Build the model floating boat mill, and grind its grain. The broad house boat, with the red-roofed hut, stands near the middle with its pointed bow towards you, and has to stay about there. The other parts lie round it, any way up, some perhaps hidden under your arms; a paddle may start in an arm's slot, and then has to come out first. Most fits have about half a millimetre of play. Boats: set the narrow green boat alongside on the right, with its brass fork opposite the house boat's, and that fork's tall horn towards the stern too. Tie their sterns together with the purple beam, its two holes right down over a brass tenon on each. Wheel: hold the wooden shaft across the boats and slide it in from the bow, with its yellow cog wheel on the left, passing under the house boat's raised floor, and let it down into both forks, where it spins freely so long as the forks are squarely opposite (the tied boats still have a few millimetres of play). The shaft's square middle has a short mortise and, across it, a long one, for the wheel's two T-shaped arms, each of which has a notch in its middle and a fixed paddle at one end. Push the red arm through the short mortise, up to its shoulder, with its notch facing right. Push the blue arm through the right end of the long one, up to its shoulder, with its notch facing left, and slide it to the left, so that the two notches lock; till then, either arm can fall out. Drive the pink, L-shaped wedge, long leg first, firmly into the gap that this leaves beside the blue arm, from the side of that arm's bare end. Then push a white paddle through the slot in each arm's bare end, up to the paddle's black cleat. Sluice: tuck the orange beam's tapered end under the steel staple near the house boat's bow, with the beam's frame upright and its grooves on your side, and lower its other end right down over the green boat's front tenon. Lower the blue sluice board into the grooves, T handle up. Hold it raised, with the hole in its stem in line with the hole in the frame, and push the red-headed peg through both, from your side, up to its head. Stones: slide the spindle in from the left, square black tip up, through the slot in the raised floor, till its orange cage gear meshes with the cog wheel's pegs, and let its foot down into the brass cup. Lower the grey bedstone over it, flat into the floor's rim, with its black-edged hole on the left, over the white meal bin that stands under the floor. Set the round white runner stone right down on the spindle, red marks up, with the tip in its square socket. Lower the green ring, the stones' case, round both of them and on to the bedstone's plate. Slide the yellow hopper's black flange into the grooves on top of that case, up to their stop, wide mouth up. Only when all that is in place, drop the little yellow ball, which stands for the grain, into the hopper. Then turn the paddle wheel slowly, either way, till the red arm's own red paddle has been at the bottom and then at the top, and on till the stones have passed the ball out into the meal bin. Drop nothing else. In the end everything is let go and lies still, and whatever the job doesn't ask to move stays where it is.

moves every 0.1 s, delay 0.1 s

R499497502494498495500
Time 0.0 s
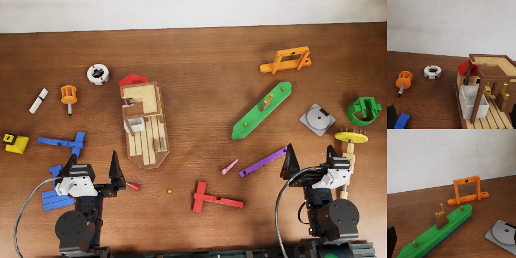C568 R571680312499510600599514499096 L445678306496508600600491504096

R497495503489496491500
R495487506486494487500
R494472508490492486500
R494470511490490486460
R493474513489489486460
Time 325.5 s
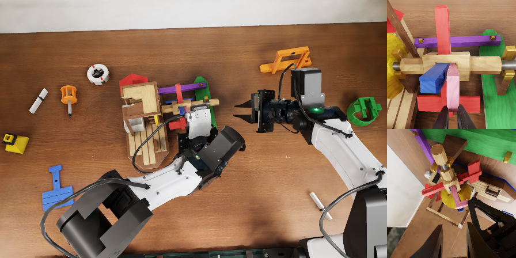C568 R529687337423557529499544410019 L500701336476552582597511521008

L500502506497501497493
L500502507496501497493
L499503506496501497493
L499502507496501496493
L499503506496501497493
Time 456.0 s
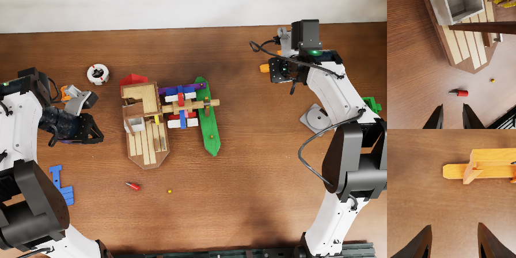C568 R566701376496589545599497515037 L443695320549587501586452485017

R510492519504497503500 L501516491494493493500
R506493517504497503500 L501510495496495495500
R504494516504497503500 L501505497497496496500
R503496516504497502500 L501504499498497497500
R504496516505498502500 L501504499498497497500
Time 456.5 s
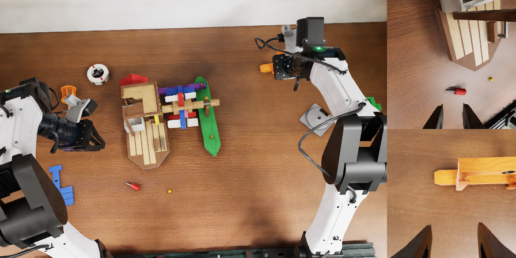C568 R569704379495589545599498515037 L443699317552585499585448491017

R504495517505498502500 L501504499498497497500
R505494517505498502500 L500504499499498497500
R505493517505498502500 L500503499499498497500
R504490516505498502500 L500503499499498497500
R503487515506498502500 L500503499499498497500
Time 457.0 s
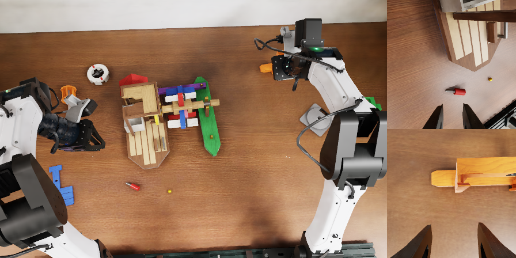C568 R569707381495590544599498515037 L443699317553585499585448492017

R503487514506498502500 L500503499499498498500
R503487513506498502500 L500504498499498498500
R503488512505498502500 L501503498499498498500
R503488511505498502500 L501503498498498498500
R503488511505498502500 L500502499
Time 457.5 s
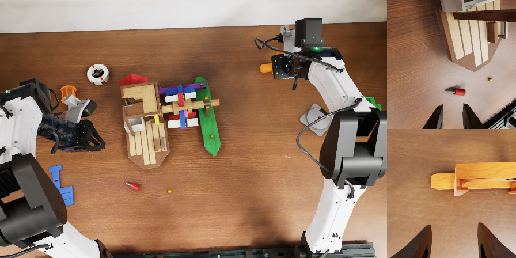C568 R569706381495589545599498515037 L443699317553585499584447492017

R503488511505498502500 L500502499
R503488511505498502500
R503488511505498502500
R503489510504498502500
R501492507503498502500
R499497504
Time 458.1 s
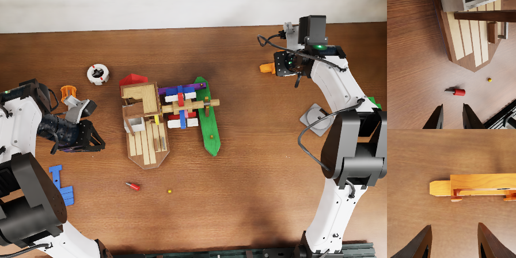C568 R570704383494587548599499516037 L443699317554584499584446493017

R499500502
R499499502
R500500502
hold
hold
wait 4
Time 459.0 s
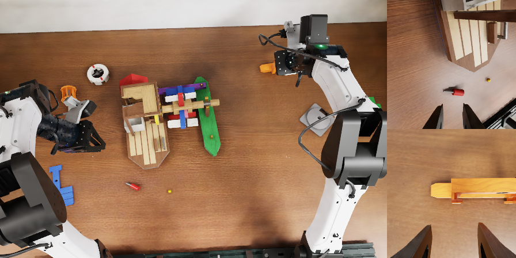C568 R570704384492587548599500517036 L443699317554584499584446494017

hold
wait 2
R500507504
R500513508
R500513506
R499514505
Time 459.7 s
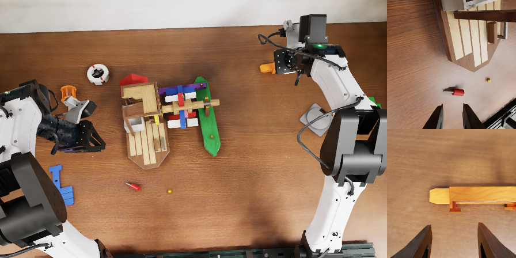C568 R570707386492587549599500517036 L443699317554584499584446494017

R498510506
R498508507
R498508505
R498508504
R497507504
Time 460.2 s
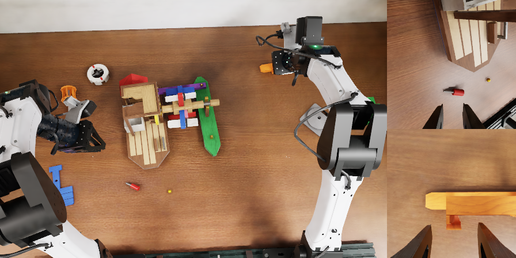C568 R570711389492587549599500517036 L443699317554584499584446494017

R497507504
R497507504
R498506503
R498504501
R498502500
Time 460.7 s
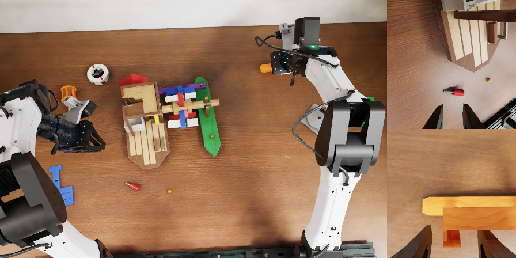C568 R570713390492587549599500517036 L443699317554584499584446494017

R498500500
hold
R498500500
hold
R498500499
R498501499
R498501499
R498501499
R498501499
R498501499
R499501499
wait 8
R499503500
R498504501500500501500
R498504501
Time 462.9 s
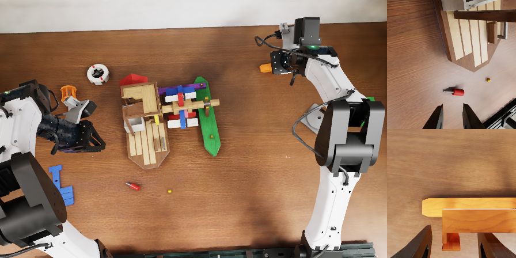C568 R570713390492587549599500517036 L443700317554584499584446494017

R498503501
R498501501501500501464
R498500501501500500464
R498500500500500500487
R499501500500500500490
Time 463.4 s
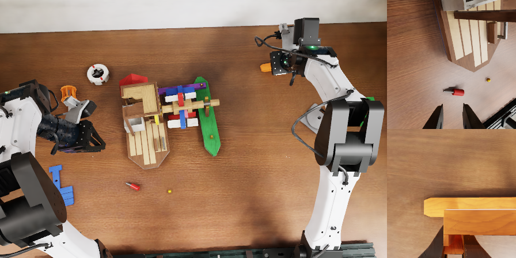C568 R570714391492587549599500516011 L443700317554584499584446494017

R498501500500500500490
R498500500500500500490
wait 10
R499489500
R500478500
R499467501
R499459503503500500490
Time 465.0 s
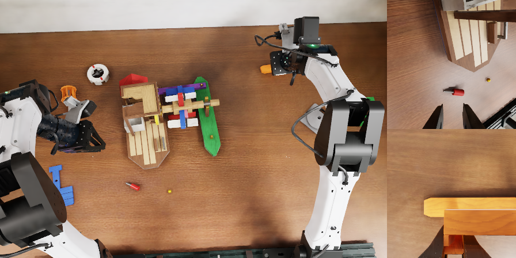C568 R569713389491588546599501516011 L443700317554584499584446494017

R491455498504500500490
R483453491503501500490
R475451483504501500490
R472446481506501499490
R475449476505502499490
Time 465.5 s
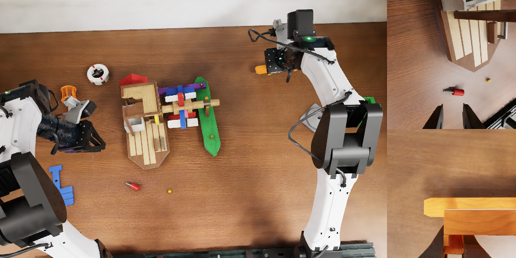C568 R562705386491590543598502518011 L443700317554584499584446494017

R478462468502503499490
R481473464500503499490
R481477461499503498490
R489479472500503499490
R490478472501504499490
